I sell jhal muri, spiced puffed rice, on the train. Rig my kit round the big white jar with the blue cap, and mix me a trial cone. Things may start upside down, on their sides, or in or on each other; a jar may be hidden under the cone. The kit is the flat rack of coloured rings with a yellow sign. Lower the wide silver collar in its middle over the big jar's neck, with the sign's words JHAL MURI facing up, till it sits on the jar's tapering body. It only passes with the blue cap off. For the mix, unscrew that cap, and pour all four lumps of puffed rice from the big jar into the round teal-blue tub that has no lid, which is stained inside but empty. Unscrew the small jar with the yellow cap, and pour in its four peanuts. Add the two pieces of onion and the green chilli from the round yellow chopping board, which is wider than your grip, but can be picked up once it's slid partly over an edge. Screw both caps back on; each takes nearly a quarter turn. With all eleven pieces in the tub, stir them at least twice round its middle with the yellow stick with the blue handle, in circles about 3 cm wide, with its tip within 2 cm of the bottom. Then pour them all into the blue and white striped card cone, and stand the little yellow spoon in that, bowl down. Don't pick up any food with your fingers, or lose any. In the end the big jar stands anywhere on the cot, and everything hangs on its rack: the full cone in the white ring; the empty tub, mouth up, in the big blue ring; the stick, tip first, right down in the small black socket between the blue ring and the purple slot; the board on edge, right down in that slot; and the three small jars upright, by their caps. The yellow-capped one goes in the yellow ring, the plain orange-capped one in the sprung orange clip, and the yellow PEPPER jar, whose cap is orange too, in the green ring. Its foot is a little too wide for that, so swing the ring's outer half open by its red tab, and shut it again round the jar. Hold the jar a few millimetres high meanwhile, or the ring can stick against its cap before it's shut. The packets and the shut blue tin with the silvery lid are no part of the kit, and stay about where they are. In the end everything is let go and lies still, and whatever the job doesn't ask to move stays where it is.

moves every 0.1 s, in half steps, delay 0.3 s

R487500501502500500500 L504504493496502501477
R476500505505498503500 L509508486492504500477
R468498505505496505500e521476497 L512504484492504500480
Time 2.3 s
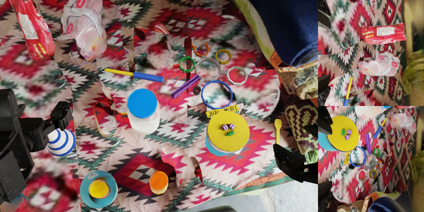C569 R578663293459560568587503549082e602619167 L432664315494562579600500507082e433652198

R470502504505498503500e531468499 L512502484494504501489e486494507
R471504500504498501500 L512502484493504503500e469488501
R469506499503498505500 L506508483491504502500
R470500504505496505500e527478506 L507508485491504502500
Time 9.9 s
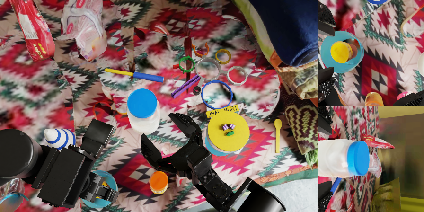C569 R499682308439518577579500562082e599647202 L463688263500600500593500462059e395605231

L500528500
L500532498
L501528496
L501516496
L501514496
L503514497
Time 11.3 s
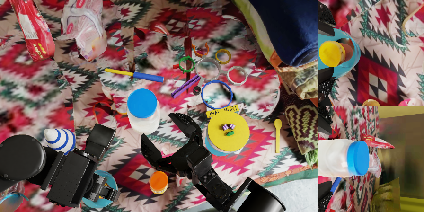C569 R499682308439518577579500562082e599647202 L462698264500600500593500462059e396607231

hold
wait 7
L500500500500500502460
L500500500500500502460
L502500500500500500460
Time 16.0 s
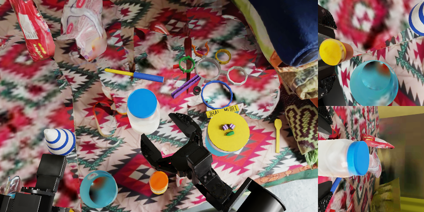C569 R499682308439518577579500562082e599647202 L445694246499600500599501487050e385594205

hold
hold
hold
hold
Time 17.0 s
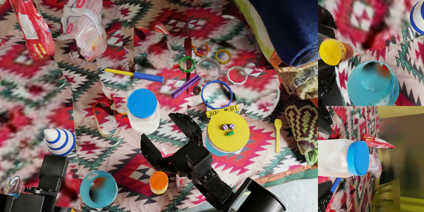C569 R499682308439518577579500562082e599647202 L445697246499600500599501487050e385596206

L500510500
L500510500
L500500500
hold
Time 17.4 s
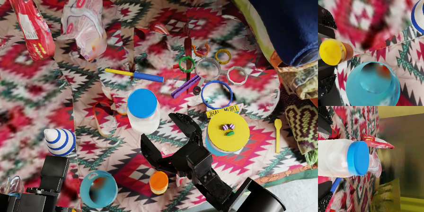C569 R499682308439518577579500562082e599647202 L445699246499600500599501487050e385596207

hold
L500498500
L500496500
L500496500
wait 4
L498498502500500500516
L498498500500500500516
L500500500500500500514
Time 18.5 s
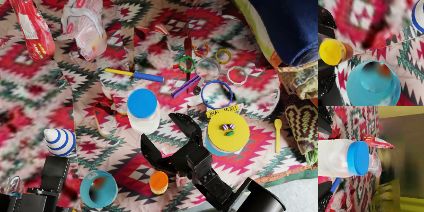C569 R499682308439518577579500562082e599647202 L445698245499600499599501487050e385596207

L500500500500500500507
hold
hold
hold
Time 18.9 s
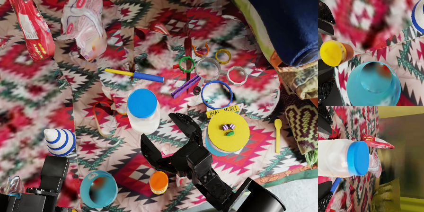C569 R499682308439518577579500562082e599647202 L445698245499600499599501487065e385596207

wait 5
R494502509 L502488502500500500517
R488502516 L503476505500500500517
R485502519 L503470507502500500514
R483504519 L501470506502500500507
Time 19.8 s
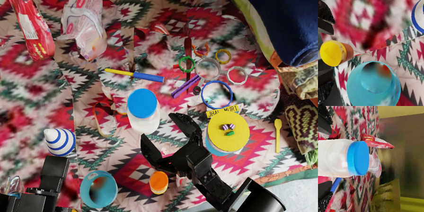C569 R499682309439518577579499562082e598647203 L445698245499600499599501487067e385596207

R483504519 L503470505
R483504519e494508527 L503470507
R489502512e503504525 L501480504
R492502508 L504484509
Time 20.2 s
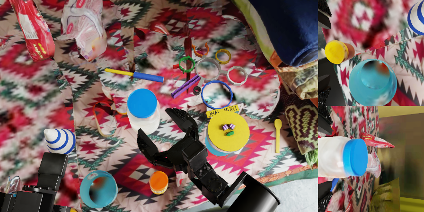C569 R496683312439518578579499562082e596649205 L445692246499600500599501487083e385594206

R492504508 L509484514
R492504510 L514480520
R490504510 L514480522
R490504508 L514480522
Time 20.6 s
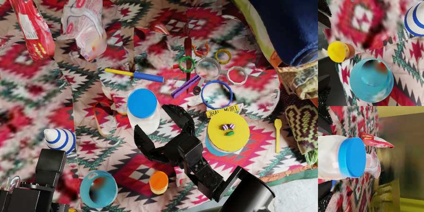C569 R494683315439518578579499562082e595650209 L446688247499600499599501487082e385593207

R490504508e501502521 L514480522
R490504508e503502523 L512480521
R492502506 L509486516
R492502506 L511486517
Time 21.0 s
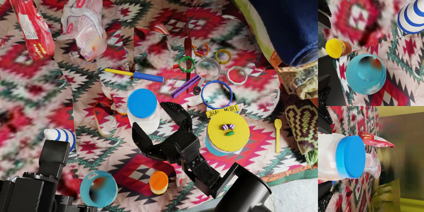C569 R493683317440518578579500562082e594651211 L449684251499600499599501487082e385593211

R494502509 L513484517
R492502508 L514480522
R490502508 L513480523
R490504508 L513482523
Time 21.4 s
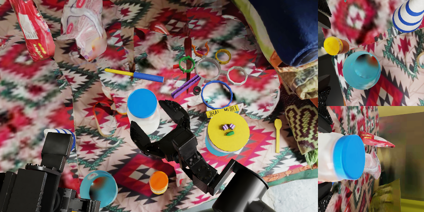C569 R491684319439518578579499562082e594651214 L451681254499600499599501487082e386593214

R490504508e501502521 L514482522
R492504508e503502521 L514482522
R492500506 L512484519
R495500503 L514486520e506482526
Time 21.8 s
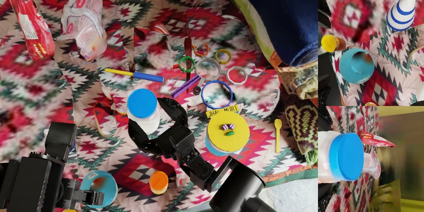C569 R490684321440518578579500561082e592652216 L454677258499600500599501487082e387592219

L516486522e508478528
L513486523
L514486522
Re506498512 L514486522
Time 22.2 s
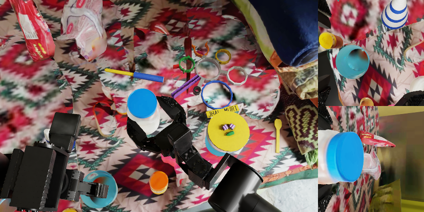C569 R489685322439518577579499562082e593652218 L456674262499600500599501487082e388591223

Re508498512 L515486524
L515486524
L513490517e509474523
L512494519e511472525
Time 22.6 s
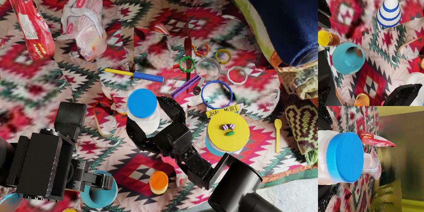C569 R489685322439518578579500562082e593652219 L459671267499600500599501487082e390588229

L511498523
L517500524
L517500524
L517500524
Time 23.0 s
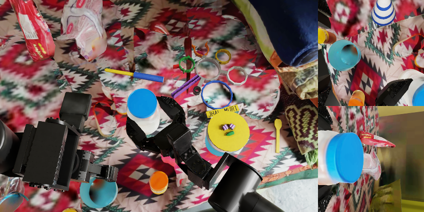C569 R489685321439518577579500562082e593652220 L462669271499600500599501487082e393586234

L519500527e516480528
L519498525e518476529
L512498521
Re506498510 L512500519
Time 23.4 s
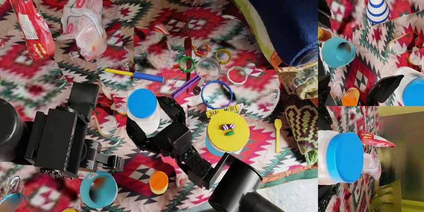C569 R489685321439518577579500562082e593652220 L465669276499600500599501487082e396585239

Re508498510 L516502522
L517502524
L519500525
L519500523e519486523
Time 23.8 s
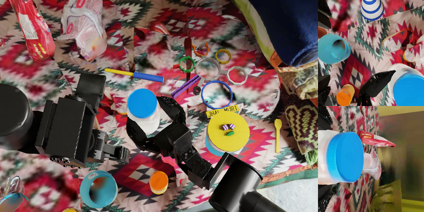C569 R489685322439518578579500562082e594652220 L468669280499600500599501487082e399582244

L519500523e521484523
L515500524
L514502522500500498500
L514502520
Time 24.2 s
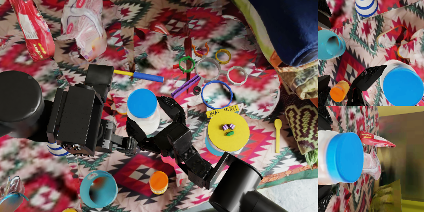C569 R489685321439518577579500562082e594652221 L472669285499600500599501487082e403581248

L516502522
L519502523
L519502523
L519502523
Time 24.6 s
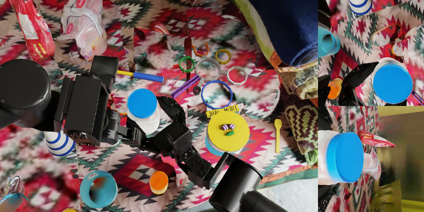C569 R489685321439518577579500562082e594652221 L474669290499600501599501488082e406580252

L520502521
L520502521
L516502518
L516502518
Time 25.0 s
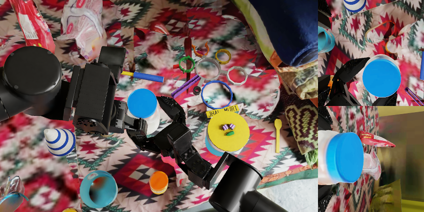C569 R489685321439518577579500562082e594652221 L477669295499600501599501487082e410580256

L518504520
L522504521
L520502521
L520502521
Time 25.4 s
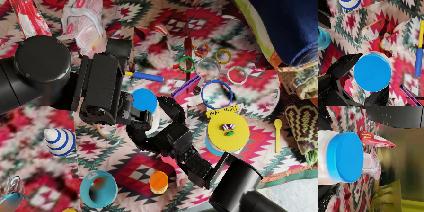C569 R489685321439518577579500562082e594652221 L480669299499600501599501487082e415580259

L519502523
L520504521
L516504518
L515502516
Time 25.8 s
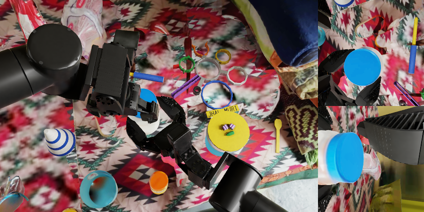C569 R489685321439518577579500562082e594652221 L484669304499600501599501487082e419580262

L515502516
L515502514
L514504511
L512504511e513518505
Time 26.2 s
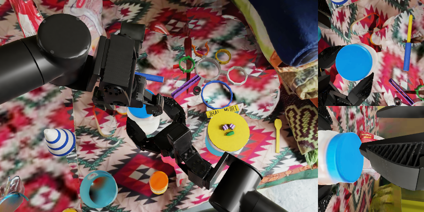C569 R489685321439518577579500562082e594652221 L487669308499600501599501487082e424581265

L510502508e511520505
L511504507
L510504508
L508504508
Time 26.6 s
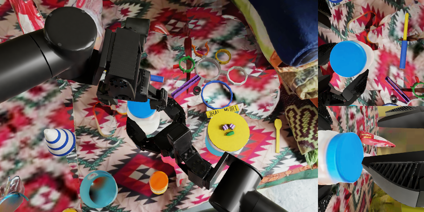C569 R489685321439518577579500562082e594652221 L488669311500600500599500488082e427582266

L509502506
L507502506
L507504506
L509504506
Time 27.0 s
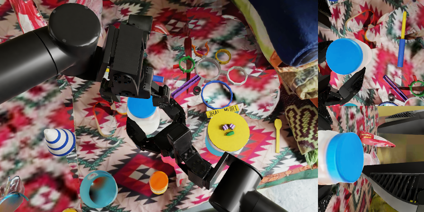C569 R489685321439518577579500562082e594652221 L490669313500600500599500488082e429583267

L509504506
L509502506
L509502506e510516502
L509502504e510516502
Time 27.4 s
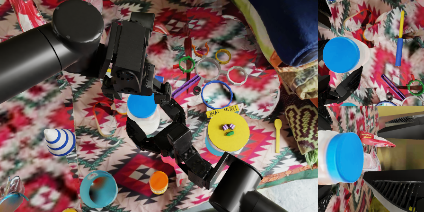C569 R489685321439518577579500562082e594652221 L491669315500600501599501487082e431584268

L509504504
L505504503
L502504500
L500504498
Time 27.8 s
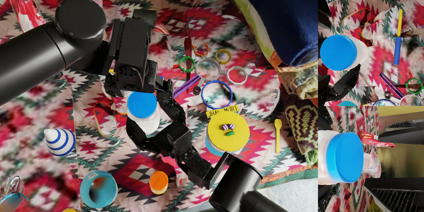C569 R489685321439518577579500562082e594652221 L492669316500600500599500488082e432585268

L500504498
L500504498
L500504498
hold
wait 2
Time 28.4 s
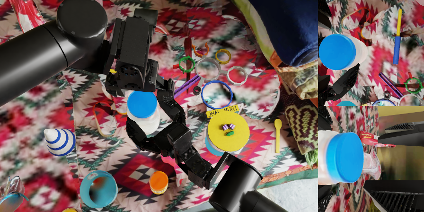C569 R489685321439518577579500562082e594652221 L492669316500600500599500487082e433585269

hold
R500500500502500500460
R500500500502500500460
R500500500500500500460
R500500500500500500460
R500500500500500500460
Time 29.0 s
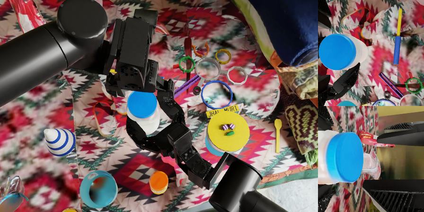C569 R489684321439517578579500562077e594652221 L492669316500600500599500487082e433585269

R500502500500500500460
hold
hold
hold
